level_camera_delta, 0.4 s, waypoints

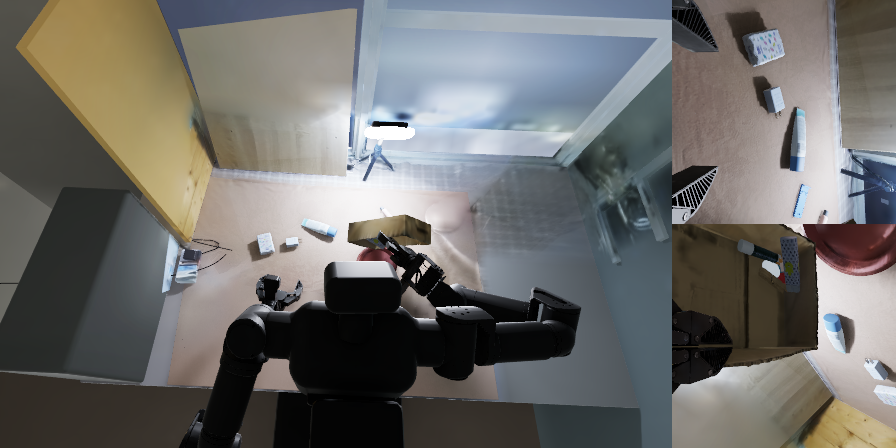R 165 1121 537, -49 36 79, -71 -70 -12, 4. L -168 1264 429, 15 57 81, 98 1 -18, 108. Camera 1366, 1 89 45, 100 -1 0

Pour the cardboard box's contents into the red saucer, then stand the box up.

R499504488504500499496
